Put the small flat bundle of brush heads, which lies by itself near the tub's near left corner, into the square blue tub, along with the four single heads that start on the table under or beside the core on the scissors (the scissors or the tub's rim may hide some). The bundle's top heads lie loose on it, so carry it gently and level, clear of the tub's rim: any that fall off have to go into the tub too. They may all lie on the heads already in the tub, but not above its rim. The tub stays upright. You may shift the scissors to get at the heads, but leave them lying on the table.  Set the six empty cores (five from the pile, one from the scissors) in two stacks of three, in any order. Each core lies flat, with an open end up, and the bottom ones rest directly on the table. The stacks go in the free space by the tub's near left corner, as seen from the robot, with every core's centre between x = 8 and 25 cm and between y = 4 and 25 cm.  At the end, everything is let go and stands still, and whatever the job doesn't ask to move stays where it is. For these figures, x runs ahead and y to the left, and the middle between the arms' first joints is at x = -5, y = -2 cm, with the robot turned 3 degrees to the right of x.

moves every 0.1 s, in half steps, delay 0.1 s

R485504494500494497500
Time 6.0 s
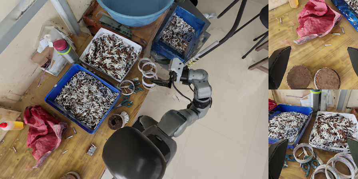C574 R520644310407525526527501596082e570659271 L408649197466563570589498545082e462641162

R472510486504486495500
R448516475507476490500
R433520468509468486500
R449516476507476490500
R449518473506476488500
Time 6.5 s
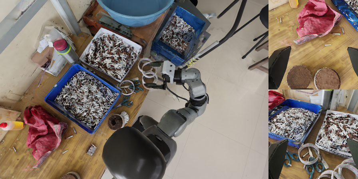C574 R512647306405530514514498599082e569659274 L408649197466563570589498545082e462641162

R441520469507472487500e493486528
R444518473506472488500e493482528
R440520468504470489500
R434520467504468489500
R442518471504472489500
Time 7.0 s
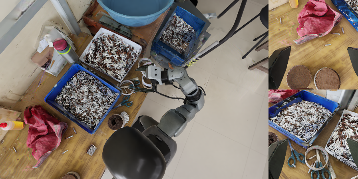C574 R500651301407538497494493600082e566656280 L408649197466563570589498545082e462641162

R443522468503472488500
R437522467502470486500
R445518471503472488500
R444524470502472486500
R438526469502470486500
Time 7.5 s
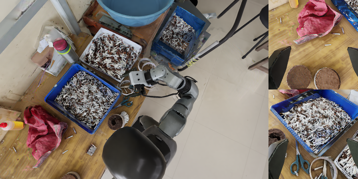C574 R487655295414547479472491595082e559651291 L408649197466563570589498545082e462641162

R448520475503474488500e459464539
R448524472503474485500e454464535
R442524467506470485500
R452516471504474489500
R459526473505474486500
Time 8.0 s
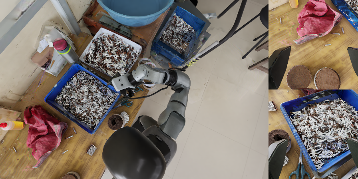C574 R473659287427556461448492585082e546645299 L408649197466563570589498545082e462641162

R454524470509470486500
R446518459516462488500
R453526458516462485500
R461526459519462488500
R464518460521460491500
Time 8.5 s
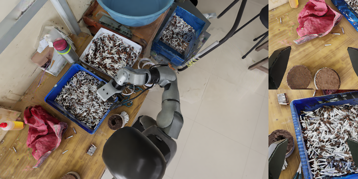C574 R464664278446566448427493568082e530642302 L408649197466563570589498545082e462641162

R471512459526460495500
R476508458526462498500
R483506458528462501500
R486502458528462504500
R487498457529462505500
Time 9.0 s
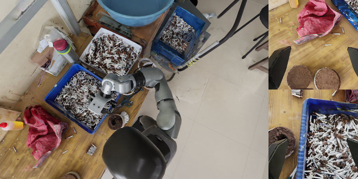C574 R460667270463576446411488544082e518639301 L408649197466563570589498545082e462641162

R487496457529462505500
R487496457529462505500
R487496457529462505500
R487496457529462505500
R487496457529462505500
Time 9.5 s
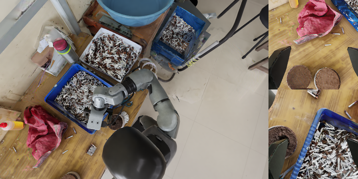C574 R458669259479586453402483513082e508636298 L408649197466563570589498545082e462641162

R486496458528462507500
R484496457528462507500
R484496457528462507500
R484494457528462507500e458454454
R486494458528462507500e461452452
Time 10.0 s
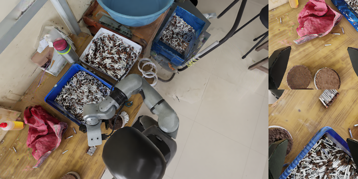C574 R457670249491594466403483481082e498631290 L408649197466563570589498545082e462641162

R487496457525462503500
R491500452524462502500
R488496454525462503500
R484494457528462507500
R483494458528462507500e476462430
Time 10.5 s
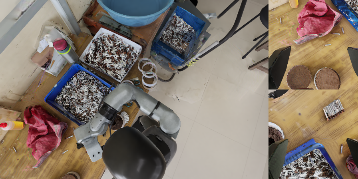C574 R455672237499599485415491448082e489624277 L408649197466563570589498545082e462641162

R483496458526462508500e481462426
R484500457524464505500
R486512455521464504495
R482514463519466508495
R480506480513476510500
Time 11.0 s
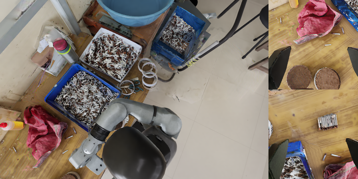C574 R453674228499600500432500426079e485621264 L408649197466563570589498545082e462641162

R479506489509480511493e501486469
R479506489507484512493e501484472
R485510487506484508500
R490510487502488506500
R488504491503490508500
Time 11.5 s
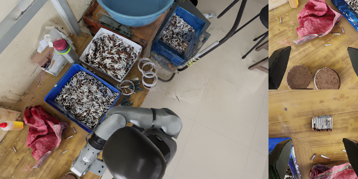C574 R451678225494600507445502417071e485621257 L408649197466563570589498545082e462641162

R487502493503492508500
R487502493503492508500
R485502494502492509500
R486502495502492509500
R488500497502494506500e501490489
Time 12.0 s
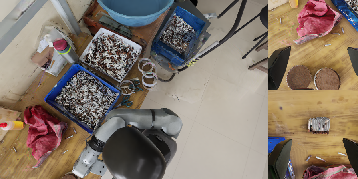C574 R450680224491599508450503414071e484622255 L408649197466563570589498545082e462641162

R490496497502498506500e503488490
R493492498
R495492496
R495492496
R495492496
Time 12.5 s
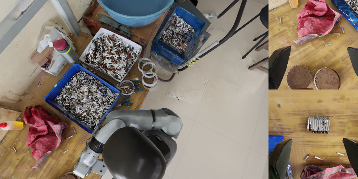C574 R449681224489599509451503413071e485622254 L408649197466563570589498545082e462641162

R495492496
R496494498
R497496500
hold
hold
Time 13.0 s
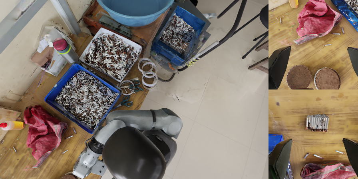C574 R449680223488599509451502413071e485622253 L408649197466563570589498545082e462641162

R499518498
R497540500500498500500
R492566503500496500495
R488578507501496502495
R487560510
R487546513505498504500
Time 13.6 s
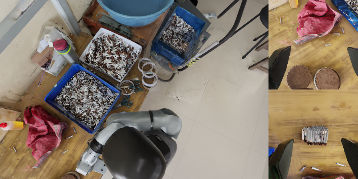C574 R449691222490599506452501412066e484628252 L408649197466563570589498545082e462641162

R488540514505498504500
R495532509504498502464
R495516509504498502464
R498506507504498502478
R499506506503498500486
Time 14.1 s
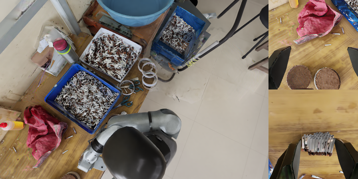C574 R447696223488599507452501412045e484633250 L408649197466563570589498545082e462641162

R501506504503498500486
R501506504503498500486
R501494504
R501484504
R501464502
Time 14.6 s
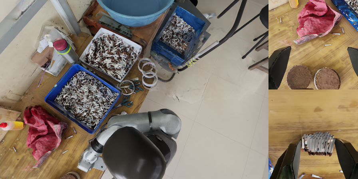C574 R447696224488599508453501412045e484631251 L408649197466563570589498545082e462641162

R502448499
R503434498
R506428495
R507432492
R507438492
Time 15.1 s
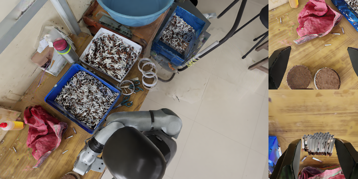C574 R446684224486599510453502412045e484625253 L408649197466563570589498545082e462641162

R507454492
R505464496
R505478496
R503486498
R502492496
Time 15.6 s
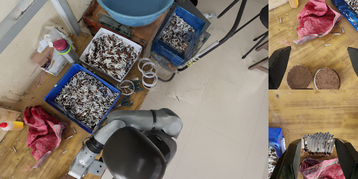C574 R447677224487599509453502412045e485620253 L408649197466563570589498545082e462641162

R500494497
R500494497
R499496498
hold
hold
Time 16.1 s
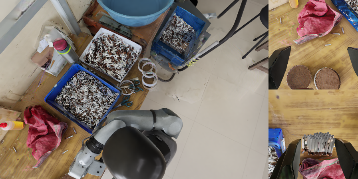C574 R447676224488599508453502412045e485620254 L408649197466563570589498545082e462641162

hold
hold
R502498516
R503498530
R507502555
R510508568
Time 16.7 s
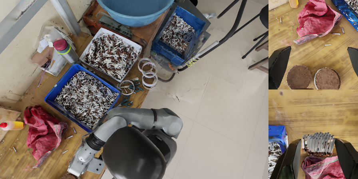C574 R447675227488599508452501412045e485618257 L408649197466563570589498545082e462641162

R509508581
R510508583
R510508563503494500490
R511508560503494500490
R510508565502494499490
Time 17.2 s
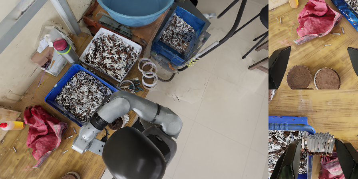C574 R448675243488599507451500413045e488616271 L408649197466563570589498545082e462641162

R506506561
R509506561
R510508565504494499490
R508506560
R507532542
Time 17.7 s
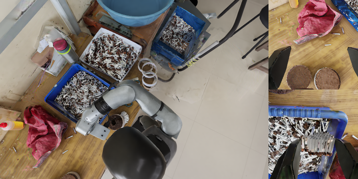C574 R450675258488599507451501413045e492616279 L408649197466563570589498545082e462641162

R506554534e503538523
R504564525e497546520
R499558511
R493542500
R496538498
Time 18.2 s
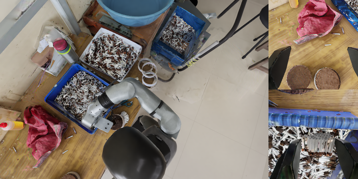C574 R451686263490599507452501412045e493622284 L408649197466563570589498545082e462641162

R497524500501498502515
R498514497501498502515
R500508497500498500511
R500504497
R500504497
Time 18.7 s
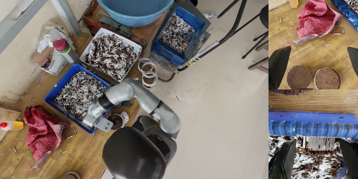C574 R451689264489599507451501413059e492624283 L408649197466563570589498545082e462641162

R500504497
R500502497
R503486498
R503470498
R502444496
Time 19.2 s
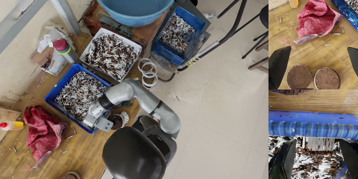C574 R451688264488599508453501412059e493624283 L408649197466563570589498545082e462641162

R500426493
R501424492497500500471
R502430493496500498471
R501456494496500498483
R501476494
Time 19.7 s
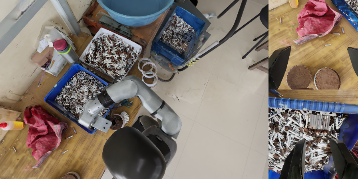C574 R450674264488599508453502412030e495617284 L408649197466563570589498545082e462641162

R499490496
R499492496
R498492497
R498492497
R499494498
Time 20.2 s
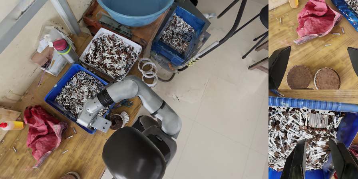C574 R450674264489599508453502412030e495616283 L408649197466563570589498545082e462641162

hold
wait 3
R500500497e500500500
R501502492494502499500e500504503
R501504482487506500500e500512507
R503508468477508500500e503520513
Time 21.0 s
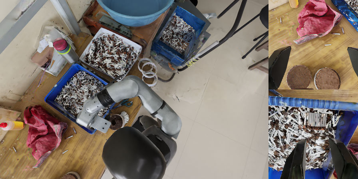C574 R450673262488599505452499412030e495617284 L408649197466563570589498545082e462641162

R502508460467512500500e505528519
R501504452460514500500e506534521
R499498446453518501500e508540524
R498490441448522502500e512546526
R496482445443528501500e516550528
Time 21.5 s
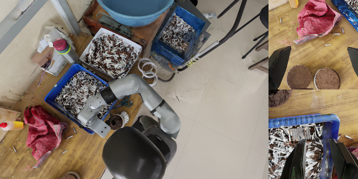C574 R451675255488598482443478421030e497623288 L408649197466563570589498545082e462641162

R491472449440532501500e521554527
R488462459437536500500e525558526
R485454471436540501500e532562526
R483448488433546501500e539562525
R482444506433550501500e547564522
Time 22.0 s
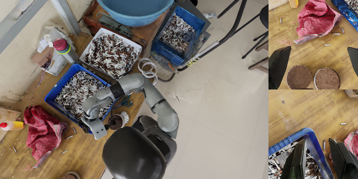C574 R449671248479581446424452457030e502636294 L408649197466563570589498545082e462641162

R484444528433554498500e552564518
R487446548435558497500e558564513
R492452569439560496500e564560509
R500460586442564497500e571556504
R511472600445566494500e576552500
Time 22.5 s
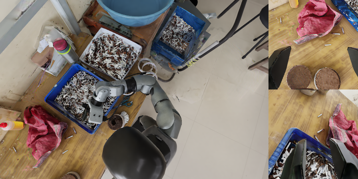C574 R448664259453552429415450520030e515650297 L408649197466563570589498545082e462641162

R524482610451566492500e581546494
R539492616457566490500e583540490
R554500620461566489500e586532484
R568508619465566487500e588526480
R581514612471564485500e587518476
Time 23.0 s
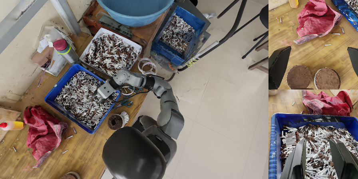C574 R457666284424537447437476574030e534660295 L408649197466563570589498545082e462641162

R592518603477562483500e585510473
R602520593483560481500e584500471
R609518583486556478500e581494468
R612516570489552479500e576486467
R612514558492548476500e570482466
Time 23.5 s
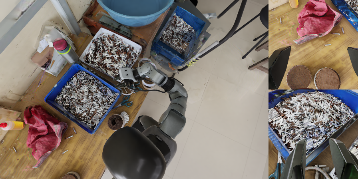C574 R479672306413544479476499597030e552661289 L408649197466563570589498545082e462641162

R611510546496546475500e566476467
R606506537498542474500e557472469
R600504529501536474500e552470470
R593502522501532474500e545468473
R585500515502528476500e539468475
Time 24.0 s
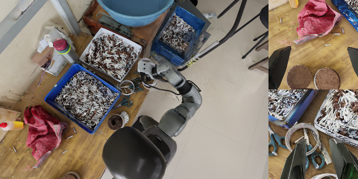C574 R502674315419559504509505599030e565656282 L408649197466563570589498545082e462641162

R577498509502524476500e533470477
R568498506503520478500e528472481
R557498502503518480500e522474483
R547500499502514483500e519478485
R536500498502510486500e514482489
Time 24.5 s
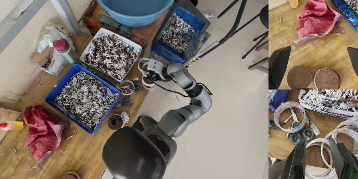C574 R517673317430570517526502597030e571650278 L408649197466563570589498545082e462641162

R524502499501506489500e510486493
R516504498501504492500e505490496
R510506497500502493500
R510508497500500493500
R510508497500500493500
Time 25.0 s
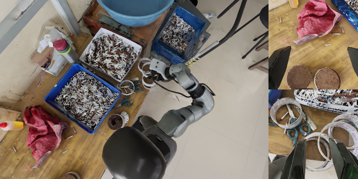C574 R519672317433572520529500596030e573649277 L408649197466563570589498545082e462641162

R510508497
R506506498
R502502499
hold
hold
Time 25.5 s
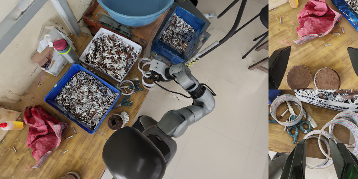C574 R520672316435573520529500596030e573648277 L408649197466563570589498545082e462641162

hold
hold
R496516505
R489530511
R482548519498500501495
R477558520498502501495
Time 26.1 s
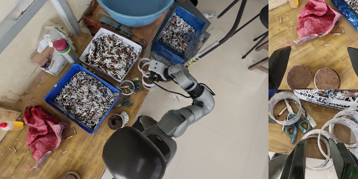C574 R519676317435574520529499596029e572649277 L408649197466563570589498545082e462641162

R481556515
R483546508
R491526504500500500474
R494512502501498502474
R497502502501500502487
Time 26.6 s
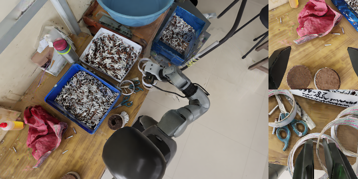C574 R516685320436574520529500596006e570653278 L408649197466563570589498545082e462641162

R497500500501500502494
R497500500500500500494
R497500500500500500494
R497482500
R500462500
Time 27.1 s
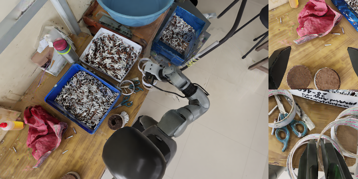C574 R516685320436574520530500596006e570652279 L408649197466563570589498545082e462641162

R499438498
R495424496
R495446496
R496472498
R496492498
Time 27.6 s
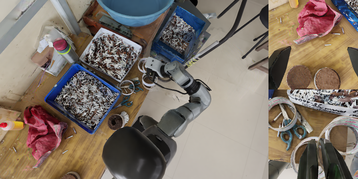C574 R516675320437575521530499595006e570648282 L408649197466563570589498545082e462641162

R496494498
R496494498
R496494498
R497496500
hold
